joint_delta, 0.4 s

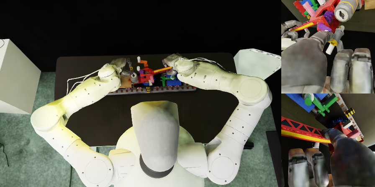R joints 118 -35 -44 96 -68 0 -22, 516 -116 184, 3 17 -98, -100 -7 -4, 13, tips -28 -87 195, -26 -106 196, -15 -76 99, 4 -80 92, 22 -87 79. L joints 97 -50 -12 103 -58 0 -39, 514 84 227, 3 -53 -85, 96 25 -12, 15, tips -31 92 191, -30 114 191, -12 79 97, 5 80 91, 24 86 80. Camera 3 52 1301, 32 -1 -95, -7 -100 -1

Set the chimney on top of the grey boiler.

R500500500500500500500491t500500500i500500500m500500500r500500500 L528504455511518466505485t500500500i500500500m500500500
